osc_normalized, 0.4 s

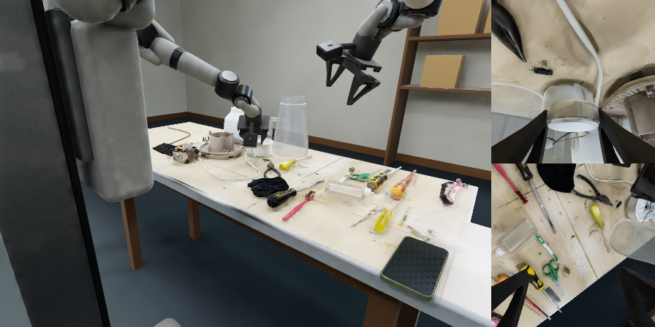R 475 -209 272, 6 42 -91, 37 84 41, 89. L 508 102 79, 41 30 -86, -58 81 0, 46. Camera -205 -538 337, 68 65 -34, 69 -72 0

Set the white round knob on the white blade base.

[0.000, 0.000, 0.000, 0.000, 0.000, 0.000, -1.00, 0.144, -0.071, 0.020, 0.004, 0.002, 0.192, 0.21]
